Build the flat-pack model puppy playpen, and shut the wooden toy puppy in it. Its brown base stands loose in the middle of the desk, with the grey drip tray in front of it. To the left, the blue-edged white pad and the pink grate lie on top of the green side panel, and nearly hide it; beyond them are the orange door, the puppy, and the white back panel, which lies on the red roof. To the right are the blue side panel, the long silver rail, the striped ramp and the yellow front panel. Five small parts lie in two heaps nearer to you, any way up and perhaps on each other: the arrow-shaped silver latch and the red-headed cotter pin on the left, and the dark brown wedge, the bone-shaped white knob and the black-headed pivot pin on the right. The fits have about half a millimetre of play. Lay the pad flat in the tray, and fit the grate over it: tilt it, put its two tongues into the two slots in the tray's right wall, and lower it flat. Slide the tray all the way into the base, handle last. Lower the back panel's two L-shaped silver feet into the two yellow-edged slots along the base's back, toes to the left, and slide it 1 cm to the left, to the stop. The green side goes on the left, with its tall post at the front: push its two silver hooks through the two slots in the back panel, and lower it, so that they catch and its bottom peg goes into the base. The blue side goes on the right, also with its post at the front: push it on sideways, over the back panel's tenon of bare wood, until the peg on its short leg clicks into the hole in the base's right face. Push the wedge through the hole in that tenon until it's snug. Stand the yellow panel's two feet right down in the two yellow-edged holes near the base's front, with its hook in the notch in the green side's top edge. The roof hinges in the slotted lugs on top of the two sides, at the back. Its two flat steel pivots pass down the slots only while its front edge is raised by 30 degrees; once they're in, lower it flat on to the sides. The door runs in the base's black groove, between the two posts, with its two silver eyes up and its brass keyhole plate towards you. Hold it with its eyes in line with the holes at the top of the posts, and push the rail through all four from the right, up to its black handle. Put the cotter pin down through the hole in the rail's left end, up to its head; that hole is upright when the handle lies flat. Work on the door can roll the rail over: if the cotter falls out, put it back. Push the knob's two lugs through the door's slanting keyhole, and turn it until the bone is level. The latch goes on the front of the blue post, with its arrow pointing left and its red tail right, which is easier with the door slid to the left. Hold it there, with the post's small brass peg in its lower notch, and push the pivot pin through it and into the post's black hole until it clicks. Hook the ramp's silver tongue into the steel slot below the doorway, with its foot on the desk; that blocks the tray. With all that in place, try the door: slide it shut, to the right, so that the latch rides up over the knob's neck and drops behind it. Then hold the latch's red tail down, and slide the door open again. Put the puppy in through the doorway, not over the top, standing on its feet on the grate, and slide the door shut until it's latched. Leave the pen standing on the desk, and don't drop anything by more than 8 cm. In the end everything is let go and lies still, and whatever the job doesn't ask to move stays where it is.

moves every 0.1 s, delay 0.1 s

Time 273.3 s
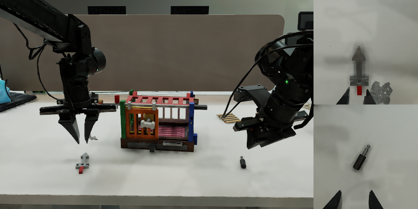C519 R554569383487589543595499531031 L454574392501600499599499510017

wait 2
L499510500
L498518500
L499520502501500501500
L500515504
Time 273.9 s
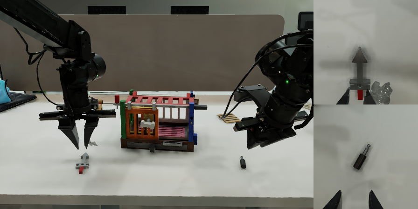C519 R553569383487589543595499532031 L453578391500600498599500510017

L500513503
L500511502
L500511502
L501510502
